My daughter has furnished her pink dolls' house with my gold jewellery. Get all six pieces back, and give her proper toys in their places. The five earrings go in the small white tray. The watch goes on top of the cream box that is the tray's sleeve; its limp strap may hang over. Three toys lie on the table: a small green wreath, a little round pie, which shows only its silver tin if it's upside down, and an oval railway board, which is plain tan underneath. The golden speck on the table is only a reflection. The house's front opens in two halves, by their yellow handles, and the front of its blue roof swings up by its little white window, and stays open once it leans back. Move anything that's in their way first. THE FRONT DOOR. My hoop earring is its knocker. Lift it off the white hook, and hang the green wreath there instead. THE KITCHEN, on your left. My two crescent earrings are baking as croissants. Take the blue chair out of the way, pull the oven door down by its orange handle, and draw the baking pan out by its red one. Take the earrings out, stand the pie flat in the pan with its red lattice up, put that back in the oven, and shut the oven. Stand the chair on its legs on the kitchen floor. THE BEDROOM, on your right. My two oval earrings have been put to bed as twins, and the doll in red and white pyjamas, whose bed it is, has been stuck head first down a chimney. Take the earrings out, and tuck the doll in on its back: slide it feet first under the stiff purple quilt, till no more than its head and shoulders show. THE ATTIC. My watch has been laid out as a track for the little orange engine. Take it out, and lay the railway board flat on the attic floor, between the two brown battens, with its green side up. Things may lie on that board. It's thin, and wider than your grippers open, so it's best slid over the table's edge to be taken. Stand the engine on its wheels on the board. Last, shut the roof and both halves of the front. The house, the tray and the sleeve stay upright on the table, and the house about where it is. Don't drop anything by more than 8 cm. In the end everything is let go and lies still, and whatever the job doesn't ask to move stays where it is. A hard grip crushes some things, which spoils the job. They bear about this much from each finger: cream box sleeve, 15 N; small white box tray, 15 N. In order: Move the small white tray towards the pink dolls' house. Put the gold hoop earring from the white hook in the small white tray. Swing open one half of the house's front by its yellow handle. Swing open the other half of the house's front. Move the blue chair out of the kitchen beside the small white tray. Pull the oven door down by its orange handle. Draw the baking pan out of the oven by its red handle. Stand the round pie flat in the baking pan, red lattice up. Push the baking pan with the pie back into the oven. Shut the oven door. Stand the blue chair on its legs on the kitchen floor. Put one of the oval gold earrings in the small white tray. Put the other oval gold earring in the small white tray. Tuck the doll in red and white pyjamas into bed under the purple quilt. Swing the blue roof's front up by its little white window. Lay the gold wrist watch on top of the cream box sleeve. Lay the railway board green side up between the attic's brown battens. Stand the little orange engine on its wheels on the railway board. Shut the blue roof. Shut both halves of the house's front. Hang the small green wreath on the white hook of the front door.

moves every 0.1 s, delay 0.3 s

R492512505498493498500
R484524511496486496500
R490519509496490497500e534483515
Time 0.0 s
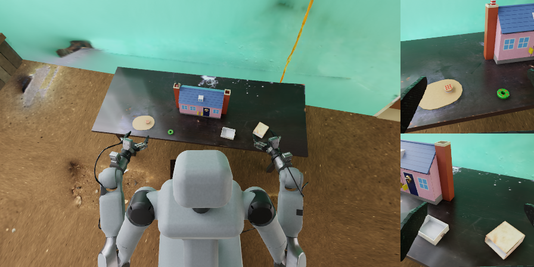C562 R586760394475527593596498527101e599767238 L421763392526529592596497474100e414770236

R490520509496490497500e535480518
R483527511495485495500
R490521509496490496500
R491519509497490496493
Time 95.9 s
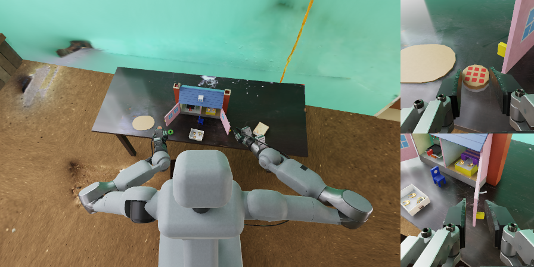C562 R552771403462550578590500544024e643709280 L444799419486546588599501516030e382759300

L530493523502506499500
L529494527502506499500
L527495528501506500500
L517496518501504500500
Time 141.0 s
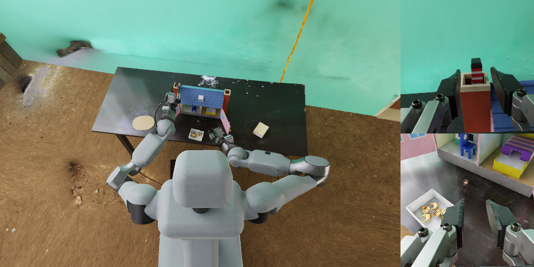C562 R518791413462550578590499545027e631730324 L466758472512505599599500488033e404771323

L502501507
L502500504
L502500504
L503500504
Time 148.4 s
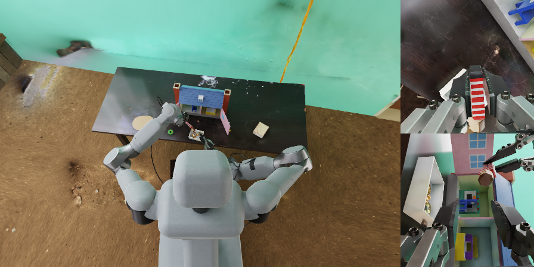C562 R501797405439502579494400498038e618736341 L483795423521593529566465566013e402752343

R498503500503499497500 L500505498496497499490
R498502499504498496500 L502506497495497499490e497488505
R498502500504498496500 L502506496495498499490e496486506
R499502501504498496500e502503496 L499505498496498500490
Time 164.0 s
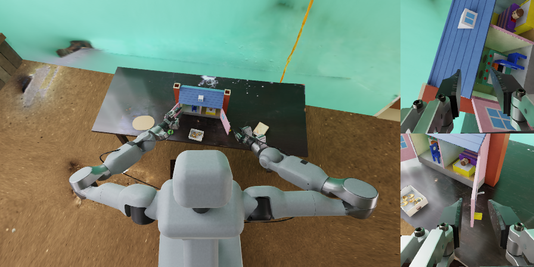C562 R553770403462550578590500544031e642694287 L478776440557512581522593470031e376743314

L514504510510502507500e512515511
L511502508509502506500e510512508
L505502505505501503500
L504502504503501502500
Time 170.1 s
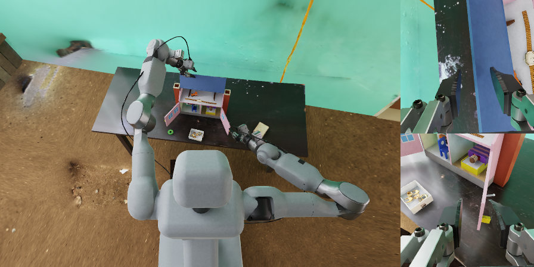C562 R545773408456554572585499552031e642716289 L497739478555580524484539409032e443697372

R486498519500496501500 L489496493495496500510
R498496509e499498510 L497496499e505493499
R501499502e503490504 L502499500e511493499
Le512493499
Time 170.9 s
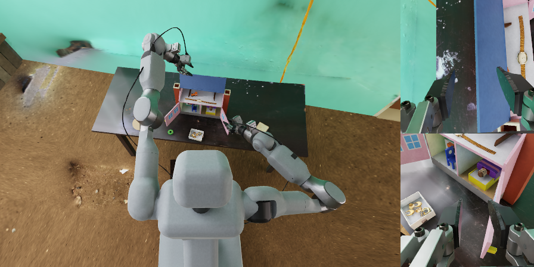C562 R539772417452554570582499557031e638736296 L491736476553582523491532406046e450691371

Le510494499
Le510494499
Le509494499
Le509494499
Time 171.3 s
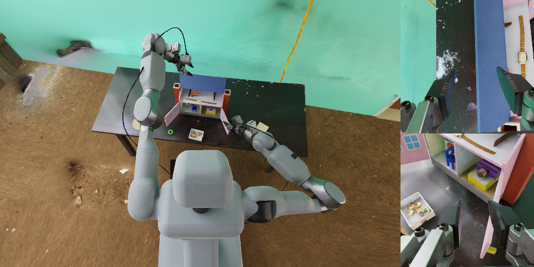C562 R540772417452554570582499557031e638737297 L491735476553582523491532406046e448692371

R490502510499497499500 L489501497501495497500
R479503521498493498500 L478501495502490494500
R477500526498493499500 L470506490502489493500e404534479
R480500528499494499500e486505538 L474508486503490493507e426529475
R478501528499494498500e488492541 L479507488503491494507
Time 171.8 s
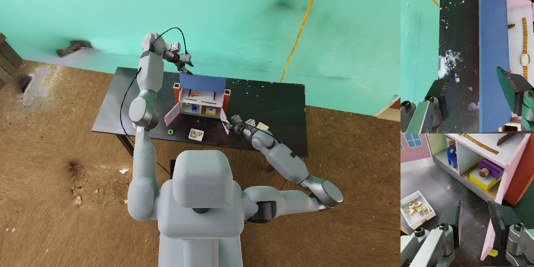C562 R535773420449556566579499562031e635740302 L487734478554579528500533406046e436696370

R480502526499494498500 L481506490502492495505
R478502526499493498511 L478506491501491495505
R478504528498493498511e484487540 L476508492501489494500
R480503527498494498507e484485537 L476509493501489494500
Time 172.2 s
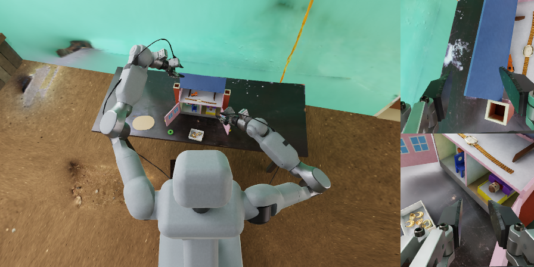C562 R525774432443558559571499570033e629742320 L475736474556572540519535409053e407707361

R481502527498494498500 L477512491500489495507
R478503528499493497500 L476513491499489495506
R479503527499494498500 L476514491499489495500
R480503527498494498500e478480533 L476517492499488496500
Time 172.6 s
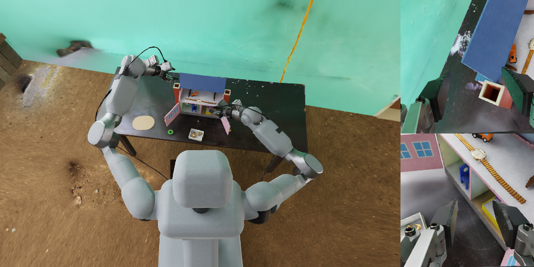C562 R517775441440561551565500576042e623739333 L466739472555568549535534413057e396714353

R479503528498493498500e475475535 L476520491498488497500
R482502527499494497500 L478520491497489497500
R492503517499497498500 L478523491496489497500
R500502507 L477527491495488498500e488505483
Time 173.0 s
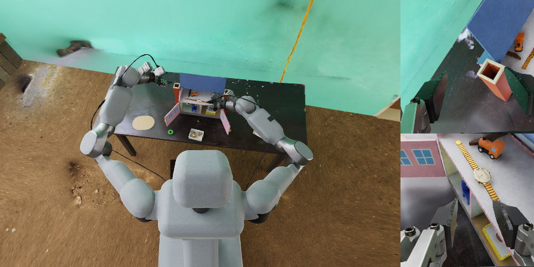C562 R507776451435563543556501583042e614735345 L456745470550566556552530420061e389720345

R502501502e503486502 L478527491494489499500e487494484
Re504483502 L480530491493490500500
R502501501 L480530492493489501500
L478533491492489502500
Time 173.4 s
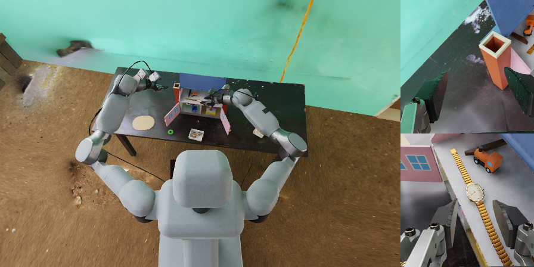C562 R505776455435564540554501584042e610730352 L447755467543568559565522428061e383721339

L478534490492490502500
Re503483502 L479534491492490502500
Re503480503 L480534491492490502500
R503500502 L480533491492491502500
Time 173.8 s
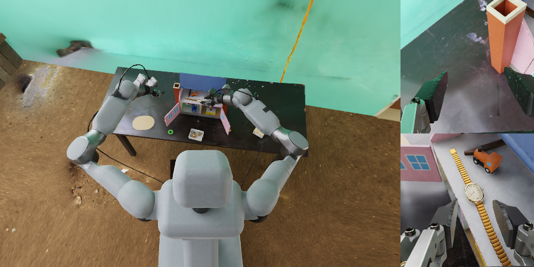C562 R506776456436565541554500584042e610727352 L440766465534574558576514436061e380712336

L481534491491491502500
L480534492491490502500e506482508
Re502484502 L479533492492490502500
Re502482502 L479533492492490502500
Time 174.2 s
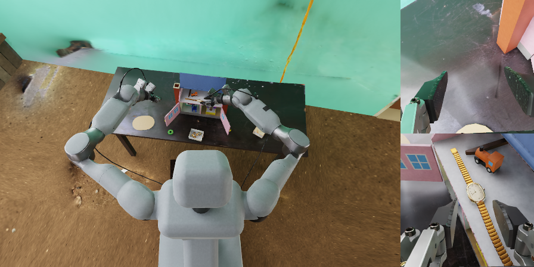C562 R505777456436565541553500585042e611723353 L433781461525582552585507448061e381705337

R503501501 L480533492492490501500e509491511
L481533492492490501500
L478532492492489502500
Re501486501 L481532492492491501500e512495513
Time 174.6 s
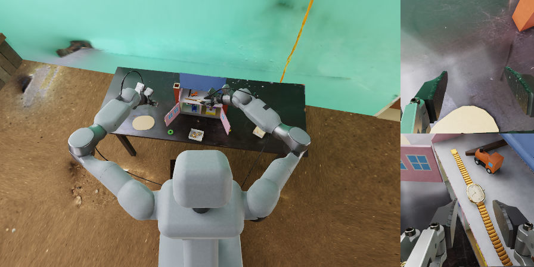C562 R505776456435565541553500585042e611720353 L427793459518587546591503458061e384701341

Re501484502 L487522494494495501500
L487515497496495502500
L490514496496495501500
L492518494496496500500e509495509
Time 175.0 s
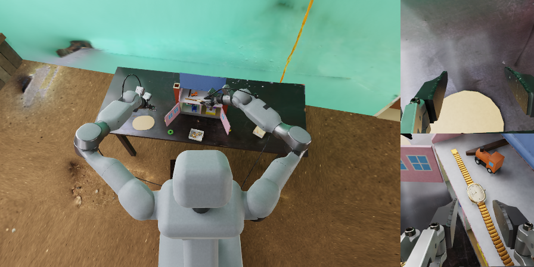C562 R506776456435565541553500585042e611718353 L420804456512591539595501469061e388700345

L491516495496496501500e509493509
Re500486501 L490510497497497502500
Re500485501 L493507498498497501500
L494508497498497500500
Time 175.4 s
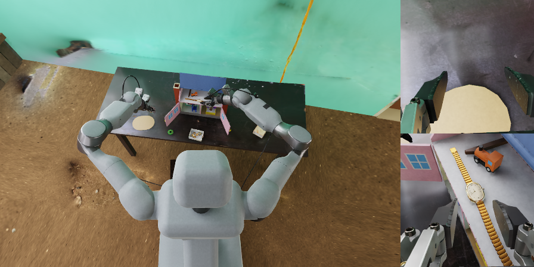C562 R506777456436565541554500584042e611716354 L418809455510593535597499475061e390699348

L496510496e511490509
L496509496498498501500e513486511
L491507497498498502500
Re500490501 L493503499
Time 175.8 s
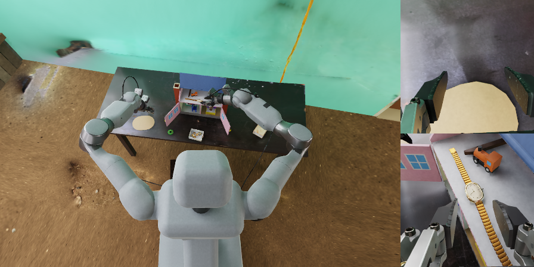C562 R506776456436565541554500584042e611713354 L417812455509594534598498479061e393698350

Re500491501 L497502499e503498502
L500503498e503498502
hold
hold
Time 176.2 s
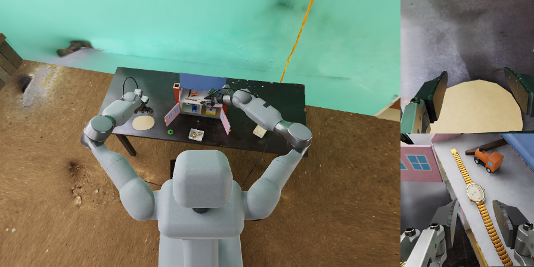C562 R506776456435565541554500584042e611712354 L415813454507594532598499481061e396695352

hold
hold
hold
hold
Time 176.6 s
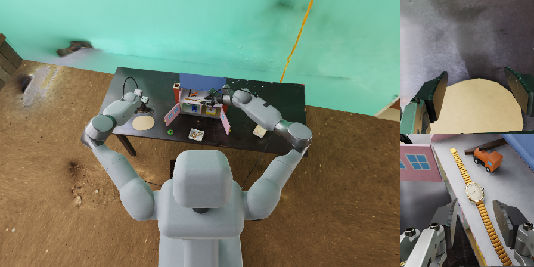C562 R506777456436565541554500584042e611711354 L415814454507594532598499481061e396695352

hold
R495503502
R491506504501501500500
R491508503
R494509501
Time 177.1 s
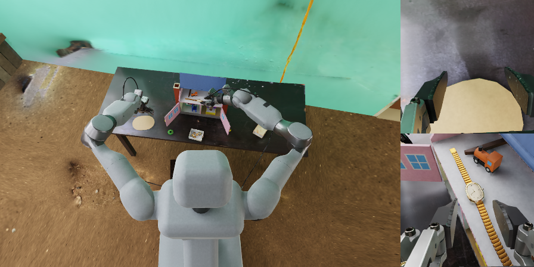C562 R505777456436565541554500584042e610711355 L415814454507594532598499481061e396695352

R495506503
R496506503
R495507503e493497505
R497506502e495495504
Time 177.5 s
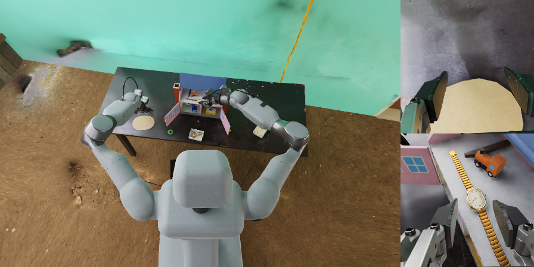C562 R502779458436564542554499584042e607712357 L415814454507594532598499481061e396695352

R499504501
R499502503
R498502501500500500494
R499502500500500500494
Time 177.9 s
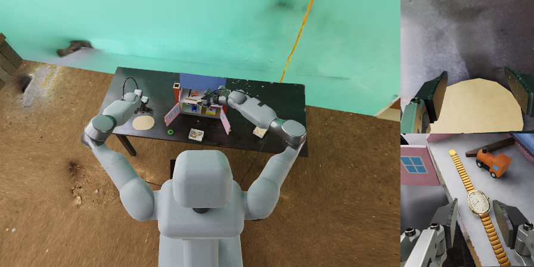C562 R501781459436564542554500584042e606712358 L415814454507594532598499481061e396695352

R500502500499500500488
R500502499499500500488
R501502499500500500488
R501502499500500500492
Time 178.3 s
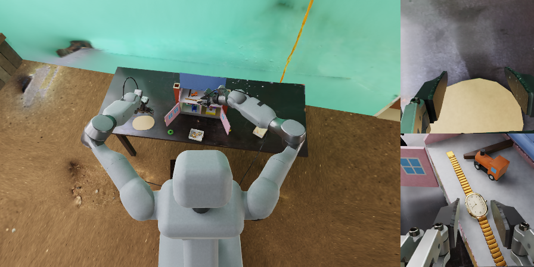C562 R500781459436564542554499584034e605712358 L415814454507594532598499481061e396695352

R501502499
R501502499
R501502499
R500502499
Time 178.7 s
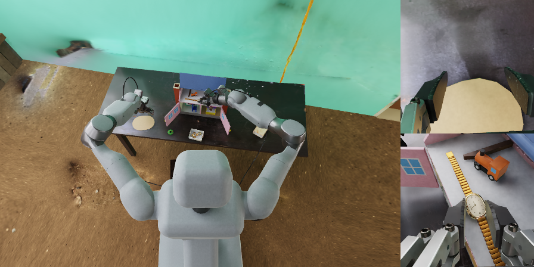C562 R500781459436564542554500584024e605712358 L415814454507594532598499481061e396695352

R500502499499500500504
R500502499
R500502499
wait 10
R500491498
R500481496
R498469495
R496460497
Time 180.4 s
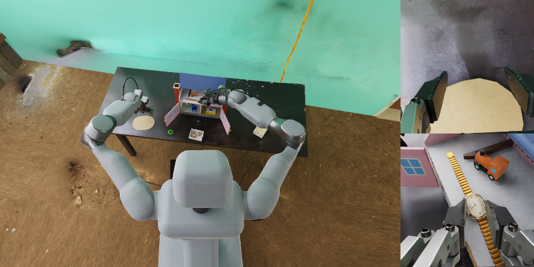C562 R500781459436565541555500584024e606711358 L415814454507594532598499481061e396695352

R496470500
R497484502
R498493502
R498493502
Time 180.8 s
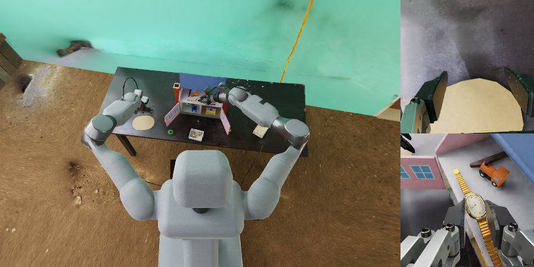C562 R500772456436565541554501584024e607708357 L415814454507594532598499481061e396695352

R499493502
R499493502
R499494503
R499495502
R499497501
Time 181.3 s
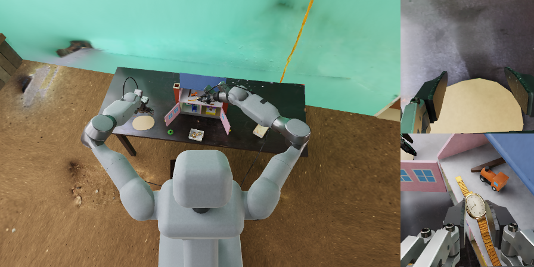C562 R500771456436565541554501584024e607707357 L415814454507594532598499481061e396695352

R499498500
hold
hold
R499481497
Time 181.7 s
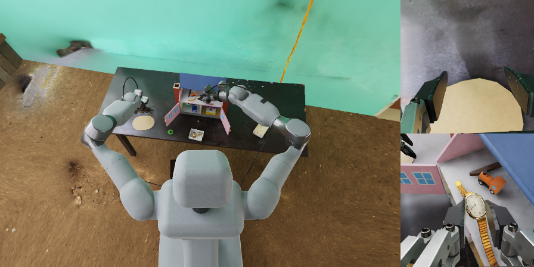C562 R500770457436565541554500584024e608707357 L415814454507594532598499481061e396695352

R498463493
R506453491
R514458489501501500500
R526475490501503500500
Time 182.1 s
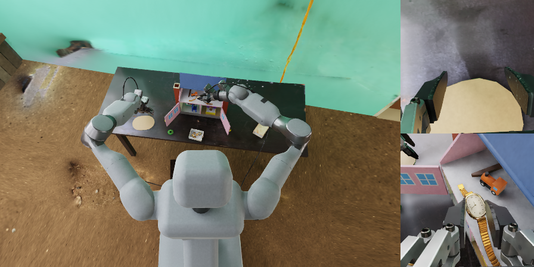C562 R500761455436565541554501584024e610704354 L415814454507594532598499481061e396695352

R531489490501503500500e523486478
R536499489499504500500e523487477
R522500493
R522500494500502499500
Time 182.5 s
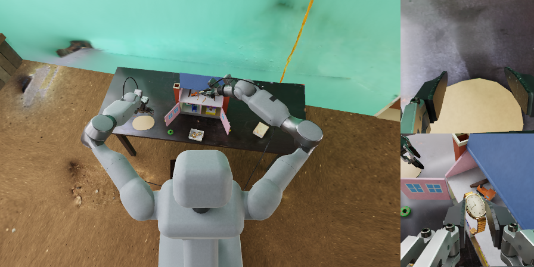C562 R508751451437564544557500582024e616699349 L415814454507594532598499481061e396695352

R528499491500503499500
R539499491500504499500e521493475
R521500493e511489485
R521501493500502500500
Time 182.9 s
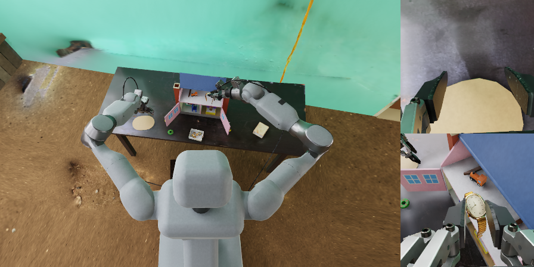C562 R519750448439564547561500579024e622696342 L415814454507594532598499481061e396695352

R529501491500503500500
R538501491500504500500
R521501494
R521504493499502499500
